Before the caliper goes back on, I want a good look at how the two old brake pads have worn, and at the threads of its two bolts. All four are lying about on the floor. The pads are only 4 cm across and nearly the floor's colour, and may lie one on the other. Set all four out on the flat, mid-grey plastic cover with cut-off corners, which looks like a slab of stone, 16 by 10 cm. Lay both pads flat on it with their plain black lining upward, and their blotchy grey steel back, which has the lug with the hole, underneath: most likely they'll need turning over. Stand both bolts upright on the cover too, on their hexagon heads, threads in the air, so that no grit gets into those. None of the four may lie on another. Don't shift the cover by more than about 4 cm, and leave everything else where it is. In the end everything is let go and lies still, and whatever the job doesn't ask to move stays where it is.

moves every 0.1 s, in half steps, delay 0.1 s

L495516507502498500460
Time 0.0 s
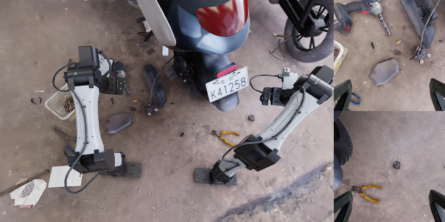C563 R613664346506589545599499489098 L445663360505589546600499492099

L492530515504496501460
L481564534510490501460
L468582550520486503469
L458598565528480502478
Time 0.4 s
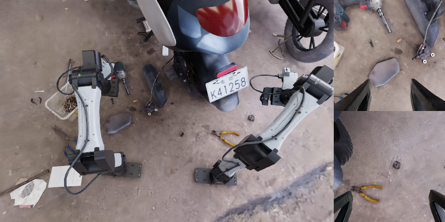C563 R613664346506589545599499489098 L445673361505590543600498493043

L452598580536478503493
L451594590544476504500
L450588594548476507500
L449580590551476507500
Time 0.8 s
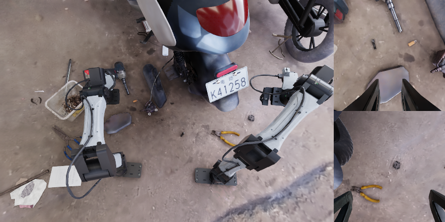C563 R613664346506589545599499489098 L440697366500588548600499503029

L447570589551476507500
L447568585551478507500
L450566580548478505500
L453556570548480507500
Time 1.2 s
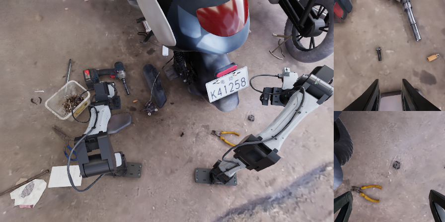C563 R613664346506589545599499489098 L434718373493580559599500512029

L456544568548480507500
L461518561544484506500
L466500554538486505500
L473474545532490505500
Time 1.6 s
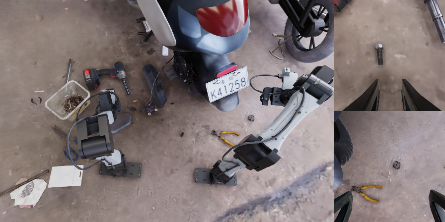C563 R613664346506589545599499489098 L431732378487573567598499519029

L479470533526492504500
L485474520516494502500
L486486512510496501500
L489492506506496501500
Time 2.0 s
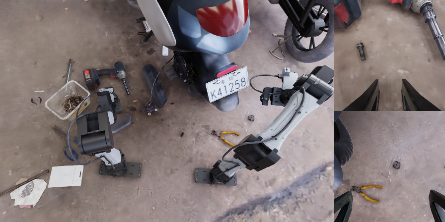C563 R613664346506589545599499489098 L429730382485566574598499521029

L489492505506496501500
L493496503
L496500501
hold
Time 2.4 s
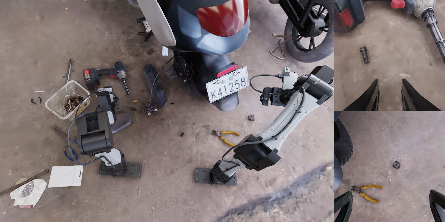C563 R613664346506589545599499489098 L428729383484564575598499522029

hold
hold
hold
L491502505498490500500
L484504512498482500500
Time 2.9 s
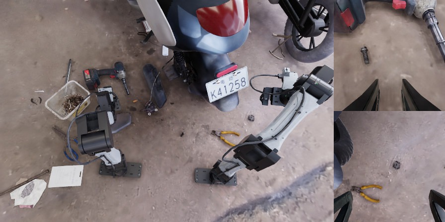C563 R613664346506589545599499489098 L427729383483564575597499523029

L468502526498460500500
L456494540502442502500
L446486549504436503500
L439490544504434503500
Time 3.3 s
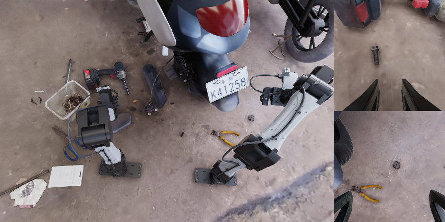C563 R613664346506589545599499489098 L423731386469565569591500541029

L444502526502448500500
L456512514500462500500
L473526506498478500500
L480532509498488500500
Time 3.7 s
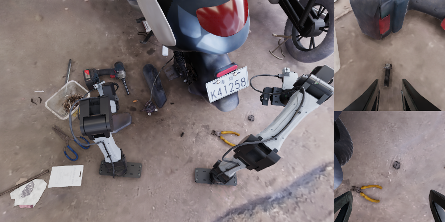C563 R613664346506589545599499489098 L416732391454564561579500561029

L484526514500494502500
L485514518504496503500
L489500519506498503500
L492500513
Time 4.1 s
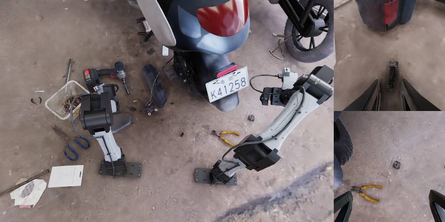C563 R613664346506589545599499489098 L414737391452565559577500563029

L495502507
L497502506
L497502506498500502495
L497502506498500502495
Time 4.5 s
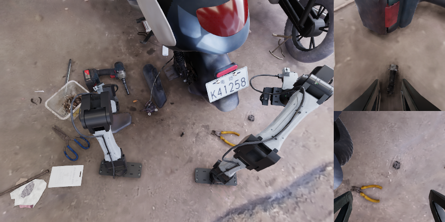C563 R613664346506589545599499489098 L414737392451563560577499564028

L499502506498500500490
L499502504498500500490
L500502502498500500490
L502502500498500500492
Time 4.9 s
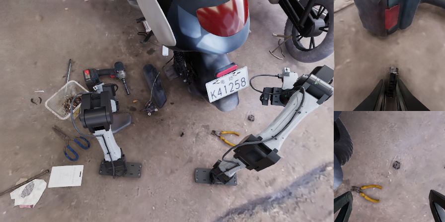C563 R613664346506589545599499489098 L413737393450563560577500564015

L502502498498500500493
L502502498498500500495
L502502498498500500495
L502502498498502500495
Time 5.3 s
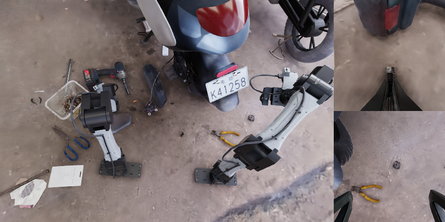C563 R613664346506589545599499489098 L413737393450563559577500564008

L502502498498502500495
L502492498498500500505
L502480498
L511460494497500492500
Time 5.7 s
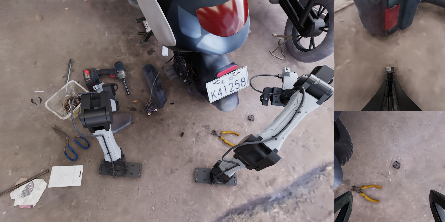C563 R613664346506589545599499489098 L413737393450564559577500564008

L518440488498498486500
L534426477497492467500
L546418472499486453500
L553430455493478438500
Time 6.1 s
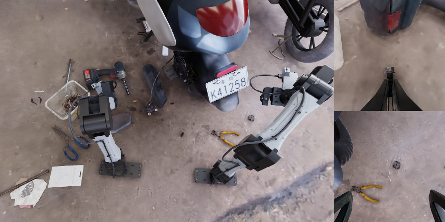C563 R613664346506589545599499489098 L415731391455570555575496566008

L558446438484474427500
R502508502498506502495 L554462421478470418500
R505516505495510505495 L548468408472466413500
R514544512488530512490 L542470403470464413500
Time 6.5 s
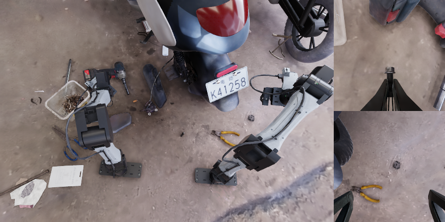C563 R613665346506589545599499488095 L421721385473584547561478576008

R523568520483546518490 L546468404470464413500
R529598526478564525490 L552466405470464413500
R536610531474576525490 L556464407472464413500
R540614532474586523490 L560468410470462413500
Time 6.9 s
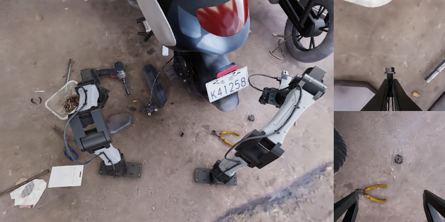C563 R615676348504594534595507468081 L423717373501595531533471590008

R542612532475590521490 L565472412470462413500
R538616528477592517490 L571484415468462415500
R536616528478594515490 L575496418466464414500
R531620525478594515492 L578510422464466414500
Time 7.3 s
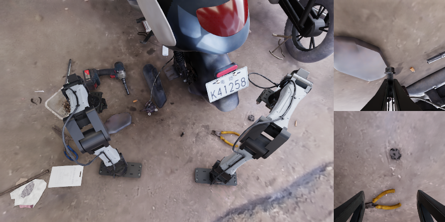C563 R620695353503598518573511433065 L428714361532592522503476597008

R529622526478594513500 L582522425464466414500
R525622524478592511500 L576536434468472427500
R521620519478590509500 L566540449477476438500
R518592515483574506500 L546530472488484460500
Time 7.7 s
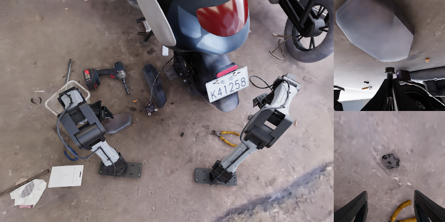C563 R623715358499600506537506407060 L437720351560579514483495598008

R513568510488560502500 L530522486494490475500
R510534503492538499500 L518508499500494486500
R506514501494522497500 L514500498500494488500
R503506496494512497500 L517496496499494490500
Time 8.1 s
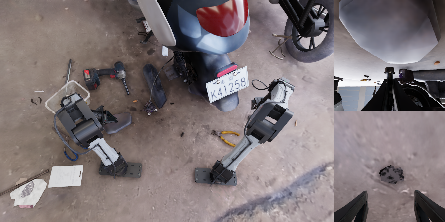C563 R625725360497600502511502401060 L440724349567573514479501598008

R501506494494506497500 L517496492497494490500
R501506494492504497500 L517494492497496490500
R499506492492502499500 L515494492495496489500
R497506493494500499500 L513492492497496490500
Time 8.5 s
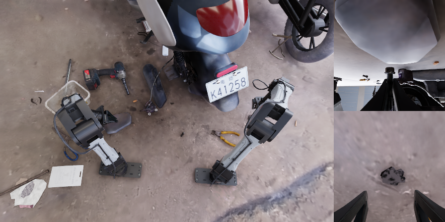C563 R626726360498600502507502400060 L440724349567572515478500598008

R497504493 L511494492497496492500
R497502493 L509496491497498493500
R497502493 L505496495
R497502495 L502496498
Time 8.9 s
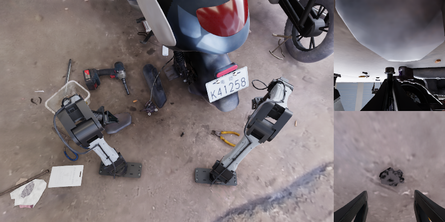C563 R626726360499600500507500400060 L442724348570570516476502597008

R498502498
hold
hold
hold
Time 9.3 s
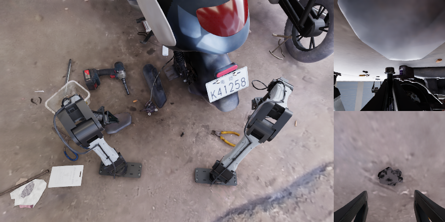C563 R625726360498600499507500400060 L442723348570570515476503597008

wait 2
R498510500500502500500 L498506502
R496520499 L498514502
R494540499500506500500 L498524502
R494552501502508498500 L498536502
R499550506502508498500 L498538502
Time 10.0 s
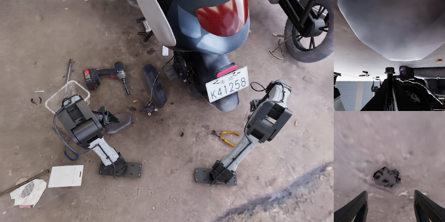C563 R624730358497600497506498400060 L442724348570570515476503597008

R505540511505506497500 L495534503
R510522516507504495500 L495524505
R508510515507504495500 L495518505
R506504513507502495500 L495516503
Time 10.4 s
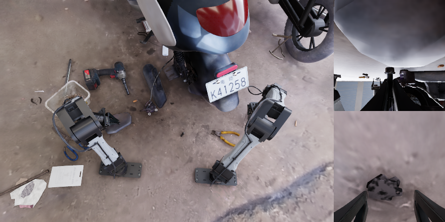C563 R623736358496600497504497400060 L442727348570569515476503597008

R506502511505502497500 L498514502
R505502507505502497495 L498514500500500502521
R505500507504502499495 L498510500500500502521
R505500507502502498490 L498506502500500502514
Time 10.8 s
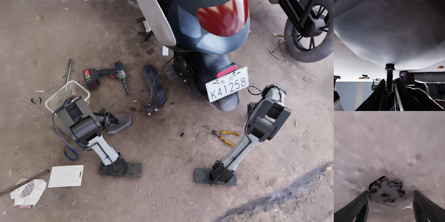C563 R623737358497600498504498400056 L442728348570570515476502597021

R503498505502502498490 L498504502
R503498505502502498490
R503498505502500498490
R502498502500500500490
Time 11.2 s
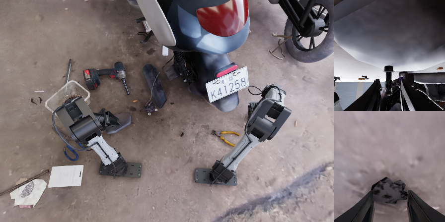C563 R624737359498600499503499400042 L442729348570570516476502597028

R500498500500500500490
R500498500500500500495
R500498500500500500495
R500498500500500500495
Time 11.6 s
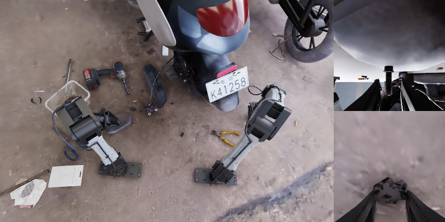C563 R624737359498600499503499400040 L442729348570570516476502597028

R500498500500500500505
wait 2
L500488500
L498478500
L498454498502502500500
L496432499506504501500
L508424501523510505500
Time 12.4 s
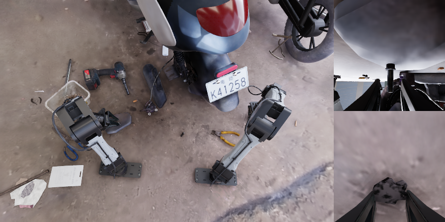C563 R624737359498600499503499400040 L442727348570570515476504597028

L520426499537516507500
L543440496555526508523
L559454496568534506523
L566464502578538507512
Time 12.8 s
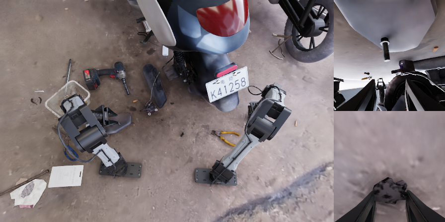C563 R624737359498600499503499400040 L444718347567571521483487598045

L565466513587540511500
R500492500 L560464519593540512500
R498486500 L557462522597540512500
R485468492509496505500 L553462522597540512500
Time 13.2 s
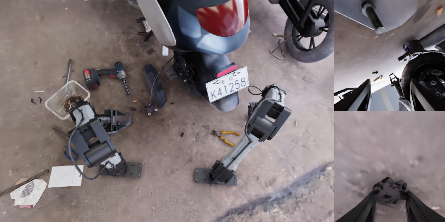C563 R624737359498600499503499400040 L454715345570564532502454589051

R472454486521492511500 L554460520599542512500
R440442465540484520500 L552456518601542513500
R418432454559476527500 L552454516601542513500
R402436449575472529500 L553452512603542513500
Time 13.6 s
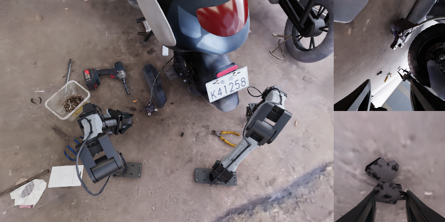C563 R617733354490599505506506400040 L463713345574554541520425562051

R396444463585468528500 L553450510603542513500
R382454479591464527500 L552448505603544513500
R372456490595460526500 L550446505605544513500
R363458500598458522500 L548444501605544511500
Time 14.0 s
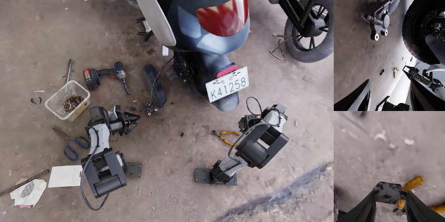C563 R599726341472590535511539408040 L472710343580541545533409524051

R358456504598458518500 L547444495605544511500
R353456507596456518500 L548442491605544511500
R354454505595454516500 L546442487607546512500
R352452501591448515500 L547442483607546512500
